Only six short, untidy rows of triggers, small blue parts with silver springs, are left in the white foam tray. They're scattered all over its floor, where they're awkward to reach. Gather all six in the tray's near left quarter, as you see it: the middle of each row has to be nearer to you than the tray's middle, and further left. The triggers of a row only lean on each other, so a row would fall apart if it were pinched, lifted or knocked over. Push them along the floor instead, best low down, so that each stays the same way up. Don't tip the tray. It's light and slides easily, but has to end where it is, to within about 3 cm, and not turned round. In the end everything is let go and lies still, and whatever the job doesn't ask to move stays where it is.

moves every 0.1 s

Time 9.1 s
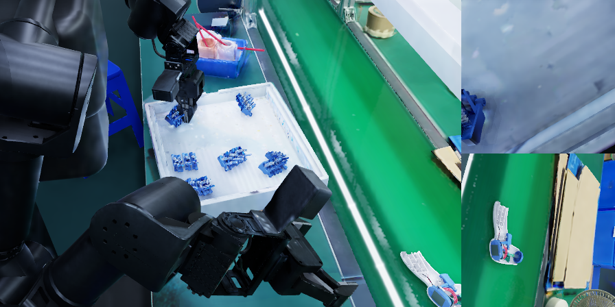C542 R536650351577554534541498409107e423649343 L472690487500600500405500530000e434593546

L507480493500503500500
L507469488500506500500
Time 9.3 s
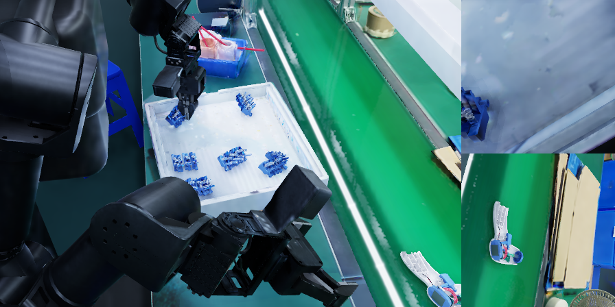C542 R536650351577554534541498409107e423649343 L472685485499600500406499533000e434592546

L507469481499512499500
L507474476499517499500
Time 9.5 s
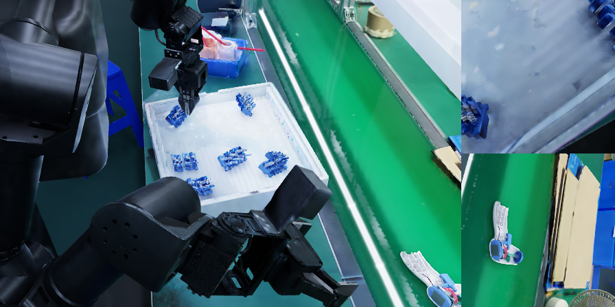C542 R536650351577554534541498409107e423649343 L473681483499600500408499539000e435591546

L504480471500519499500
L503484468500520499500e523508493
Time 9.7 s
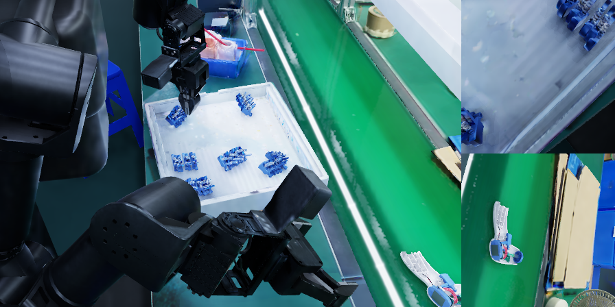C542 R536650351577554534541498409107e423649343 L474676475500600501417499555000e441592545

L500489466500520500500e526510490
L500492465499519500500
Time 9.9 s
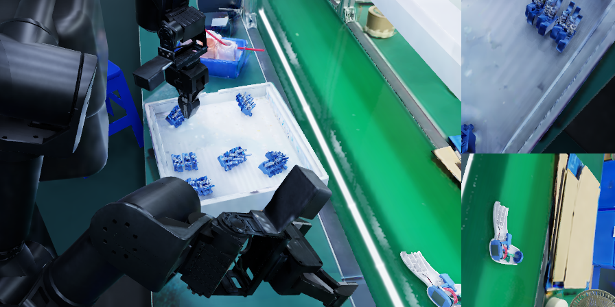C542 R536650351577554534541498409107e423649343 L474674469499600501425499566000e446594542

L500493465499520500500
L502494466500520499500
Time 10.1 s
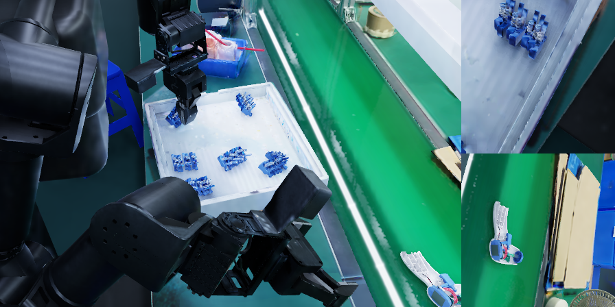C542 R536650351577554534541498409107e423649343 L474673461499600500436499577000e453595539

L502496466500519499500
L502498465500519500500
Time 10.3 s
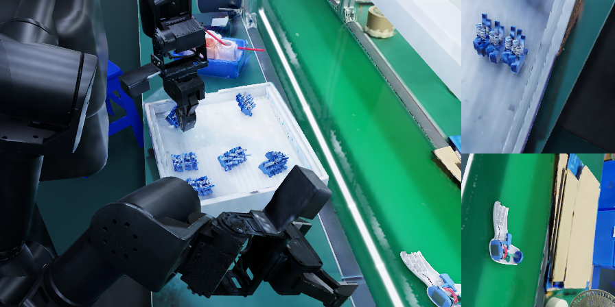C542 R536650351577554534541498409107e423649343 L474672454499600500447500585000e460597535

L502499480500511500500
L502499483500510499500e513507488
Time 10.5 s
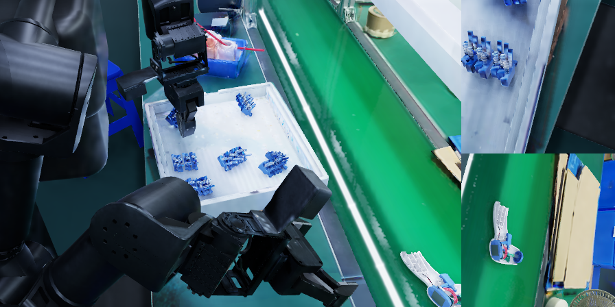C542 R536650351577554534541498409107e423649343 L474672450500600500454500589000e465598531

L501500480500512500500e516508485
L501501477499512500500
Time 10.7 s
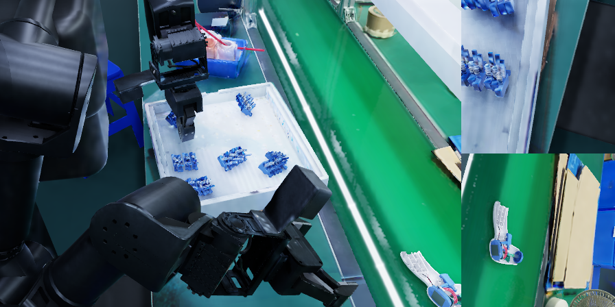C542 R536650351577554534541498409107e423649343 L474672446500600500463500593000e468599529

L501501488500506500500
L501501491500505500500
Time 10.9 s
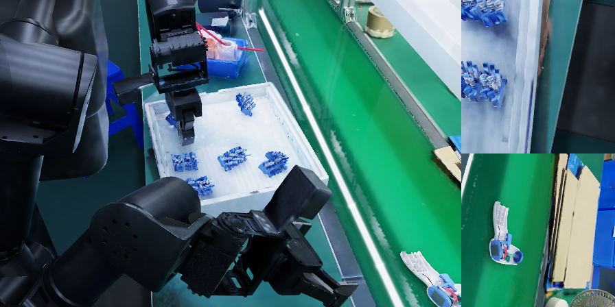C542 R536650351577554534541498409107e423649343 L474673443500600500467500594000e471600526

L501501490500506500500
L501500489500506500500
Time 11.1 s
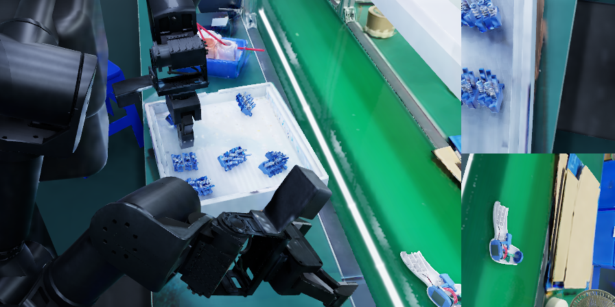C542 R536650351577554534541498409107e423649343 L474673441500600500471500596000e472600525

L501500491500505500500
L502500493500504500500
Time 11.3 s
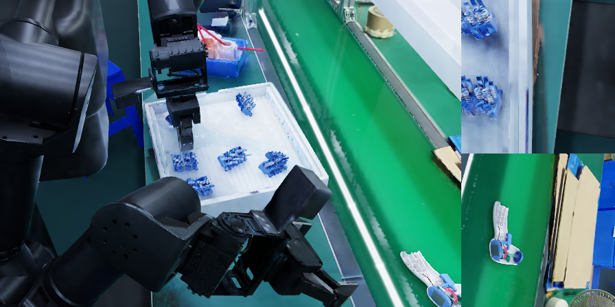C542 R536650351577554534541498409107e423649343 L474673440499600500474500597000e474600523

L502500493500504500500
L501500492500504499500
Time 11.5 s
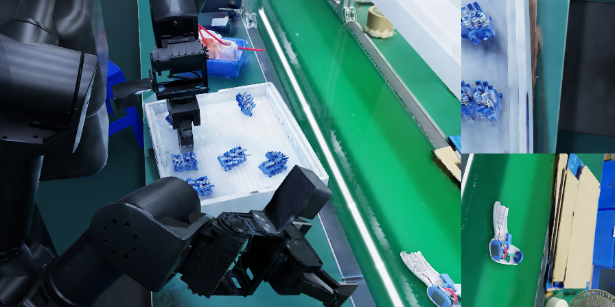C542 R536650351577554534541498409107e423649343 L474673438500600500477500597000e475600522

L501500493500504499500
L501500497
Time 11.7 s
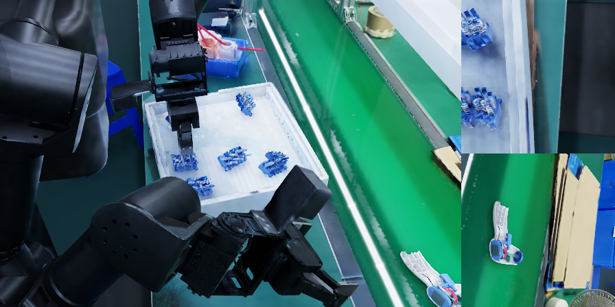C542 R536650351577554534541498409107e423649343 L474673437500600500480500598000e476600521

hold
hold
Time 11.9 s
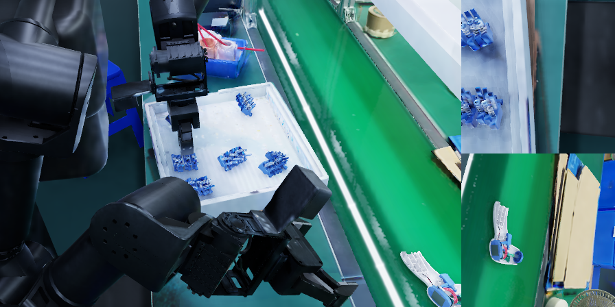C542 R536650351577554534541498409107e423649343 L474673437500600500480500598000e476600520

hold
L499513500
L499526501
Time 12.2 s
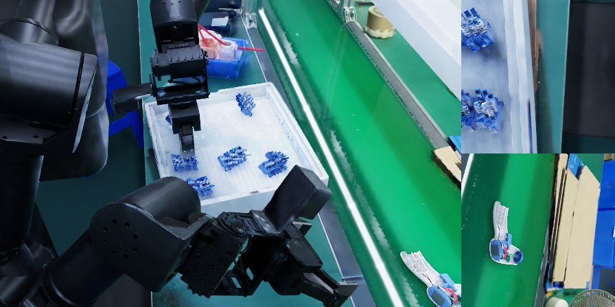C542 R536650351577554534541498409107e423649343 L475675437501600500480501598000e476601520

L497533501
L497533501
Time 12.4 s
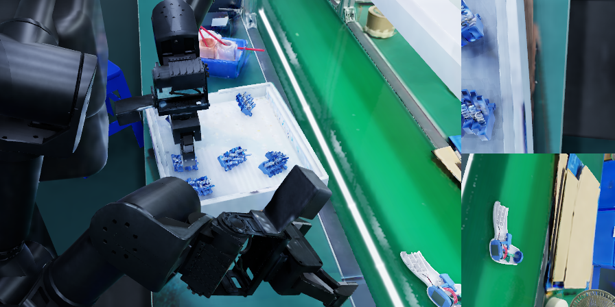C542 R536650351577554534541498409107e423649343 L475681437501600500480500598000e476603519

L497528502
L497523503
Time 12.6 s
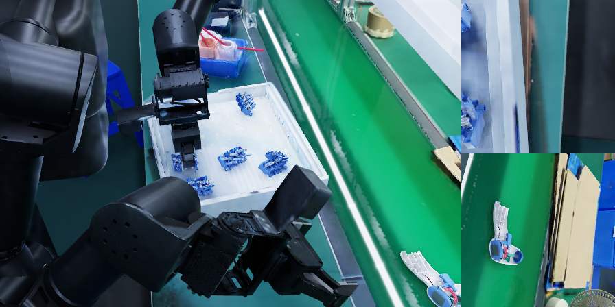C542 R536650351577554534541498409107e423649343 L475688437501600500480500598000e475606519

L497513509
L496505515
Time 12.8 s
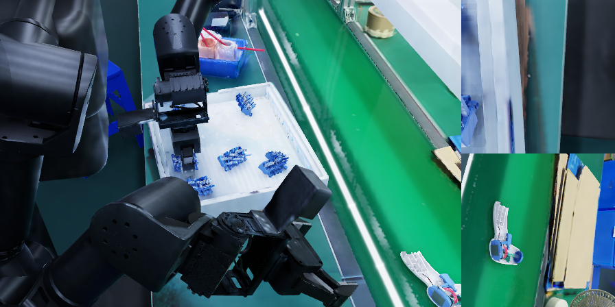C542 R536650351577554534541498409107e423649343 L474690439500600500480500598000e474606520

L495501525501499501500
L495499531
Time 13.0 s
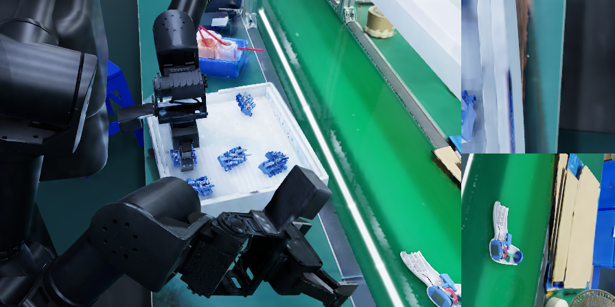C542 R536650351577554534541498409107e423649343 L473691444499600500480499598000e471604524

L494499534
L493499535e468488530
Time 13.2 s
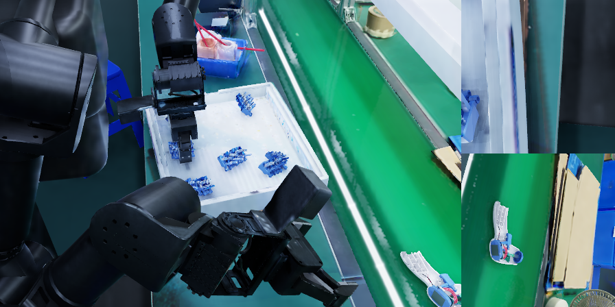C542 R536650351577554534541498409107e423649343 L471690451499600501480499598000e466601530

L493500536e465488529
L493500535499498500500
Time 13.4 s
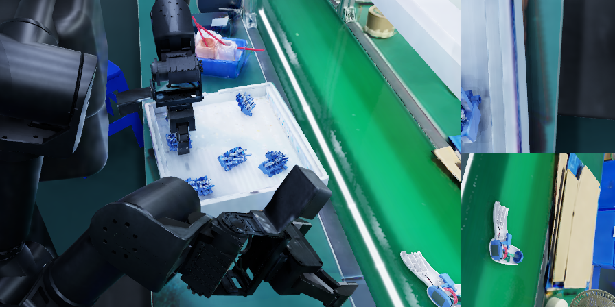C542 R536650351577554534541498409107e423649343 L470691457499600501480499598000e461600534

L493499533
L494499531
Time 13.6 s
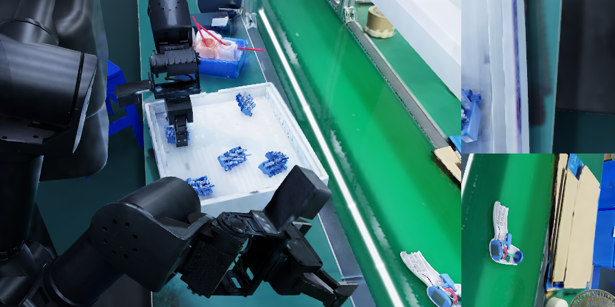C542 R536650351577554534541498409107e423649343 L468691465499600500479500598000e452596539

L496499523
L497500518
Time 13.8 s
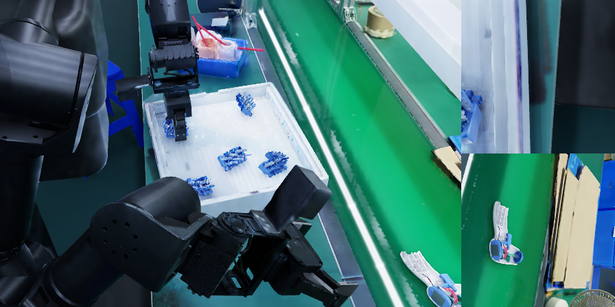C542 R536650351577554534541498409107e423649343 L467691469499600500479500598000e448594542

L499496505
L501493496
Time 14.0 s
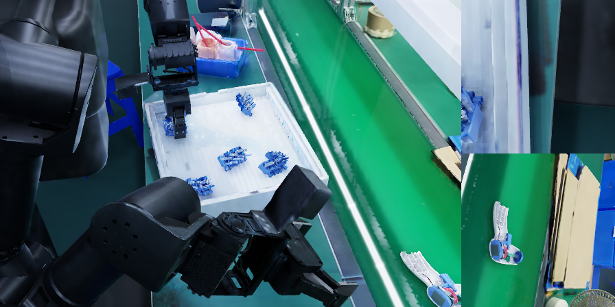C542 R536650351577554534541498409107e423649343 L467690470499600500479500598000e447593542

L504480488
L505470485
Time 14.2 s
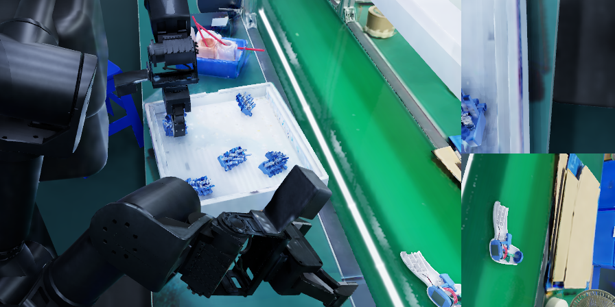C542 R536650351577554534541498409107e423649343 L467687469498600500478499598000e448593542

L510468473
L512470463
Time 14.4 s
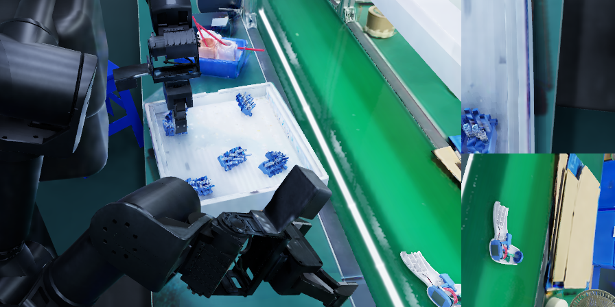C542 R536650351577554534541498409107e423649343 L469679462499600501478499597000e453592540

L512478461
L511485463500500499500e532515477
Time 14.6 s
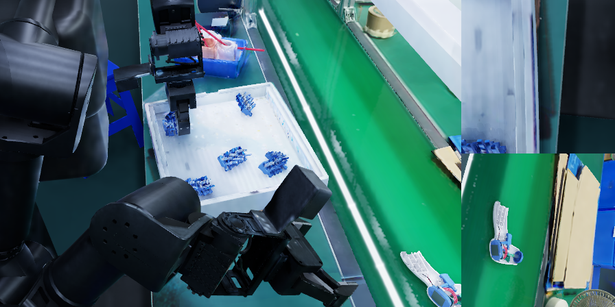C542 R536650351577554534541498409107e423649343 L472675455500600501478499598000e461594535

L508490468e526516478
L507494466
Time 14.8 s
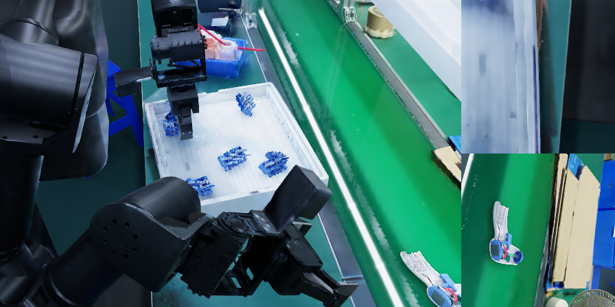C542 R536650351577554534541498409107e423649343 L474673448499600501478499597000e467597530

L509495466
L509496467
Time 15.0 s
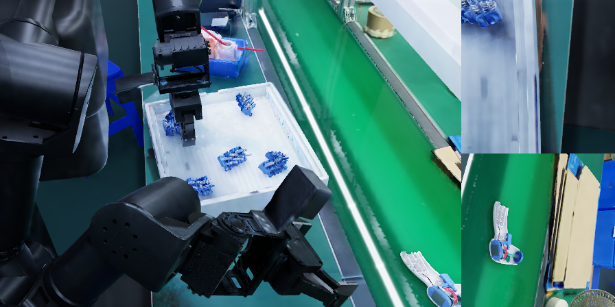C542 R536650351577554534541498409107e423649343 L476672441499600501478499597000e473599525

L509498467
L509500467
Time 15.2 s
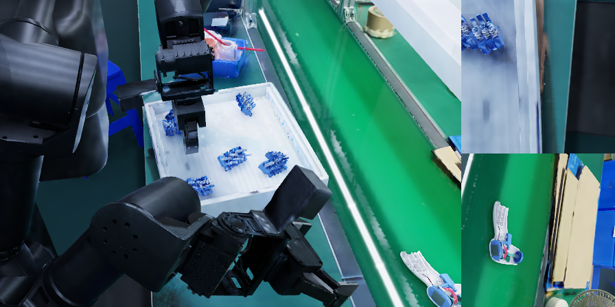C542 R536650351577554534541498409107e423649343 L477672435500600501478499597000e477601518

L508500470
L505500481
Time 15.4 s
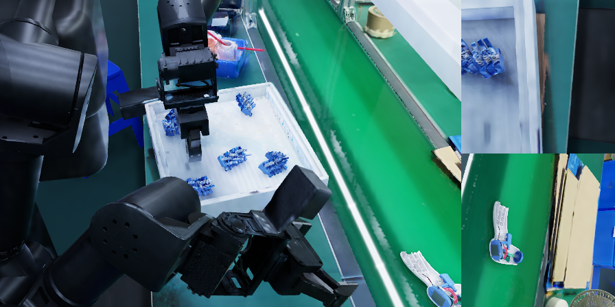C542 R536650351577554534541498409107e423649343 L479672429500600501478499598000e481603513

L504501485
L504502485
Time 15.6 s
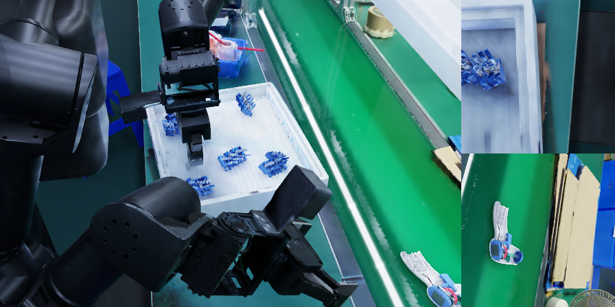C542 R536650351577554534541498409107e423649343 L480672426500600501478499598000e482604510

L504502485
L503501488499499500500e509497487
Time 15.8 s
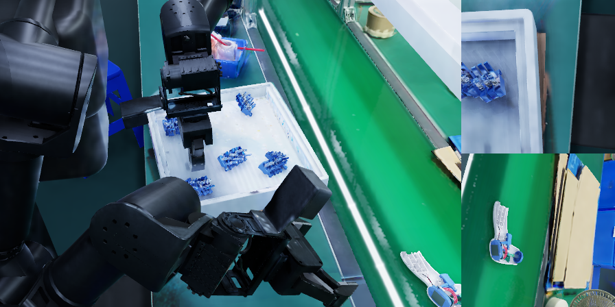C542 R536650351577554534541498409107e423649343 L481673424500600501478499598000e483604508

L502501490e508495489
L504500493
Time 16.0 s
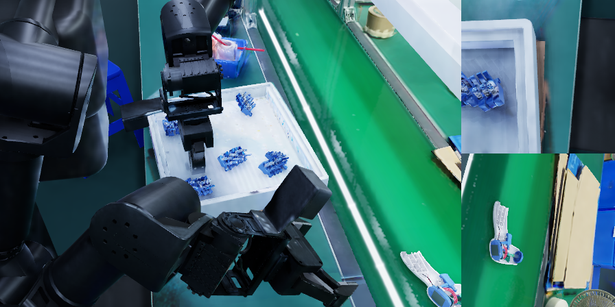C542 R536650351577554534541498409107e423649343 L481673422500600500477500597000e485603506

L503501493
L503501493
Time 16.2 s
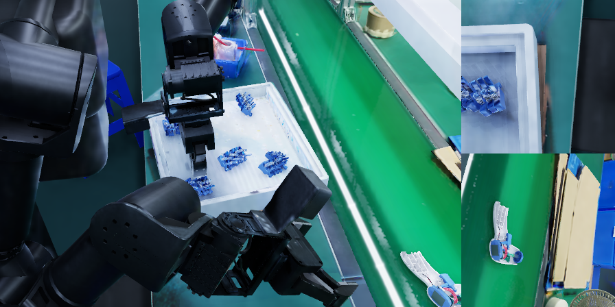C542 R536650351577554534541498409107e423649343 L482673421500600500477500597000e486603504

L502501492
L501501494
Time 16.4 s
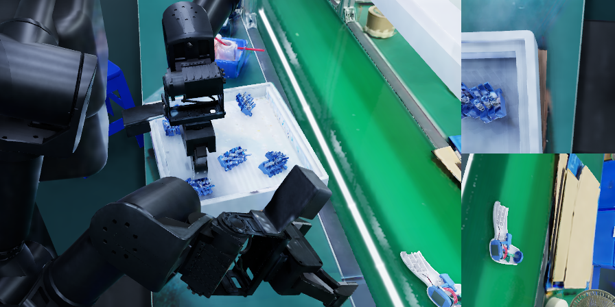C542 R536650351577554534541498409107e423649343 L482673419500600500477500597000e486603503

L500500497
hold
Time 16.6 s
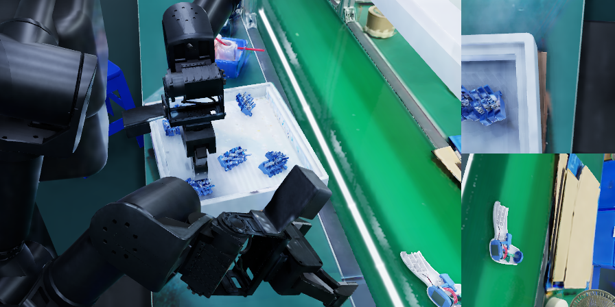C542 R536650351577554534541498409107e423649343 L482673419500600500477500597000e487604502

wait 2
L500512498
L500525495501499500500
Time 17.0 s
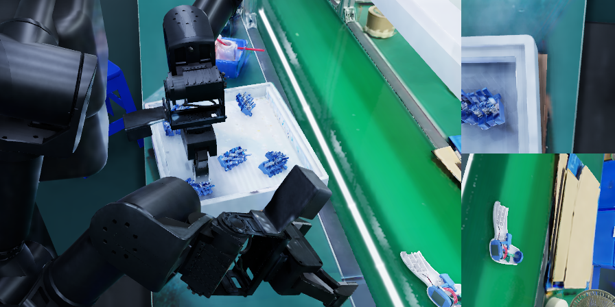C542 R536650351577554534541498409107e423649343 L483675418500600500477500597000e487604502

L499532497
L498532500
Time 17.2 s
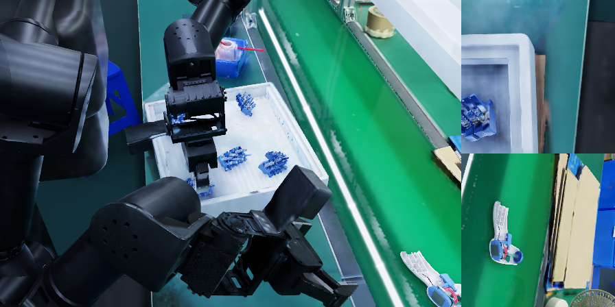C542 R536650351577554534541498409107e423649343 L483683417500600500476500597000e486608500

L498528503
L498524503
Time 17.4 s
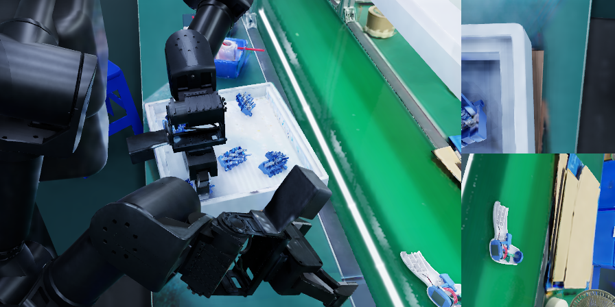C542 R536650351577554534541498409107e423649343 L482688418500600501476499597000e485609499

L497513509500499500500
L496505515
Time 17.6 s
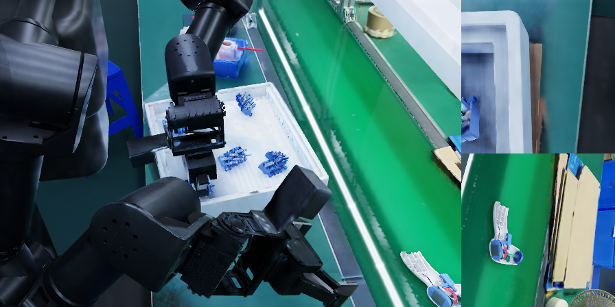C542 R536650351577554534541498409107e423649343 L482690420500600501475499597000e484610501

L495501525500498500500
L493500531e484497531
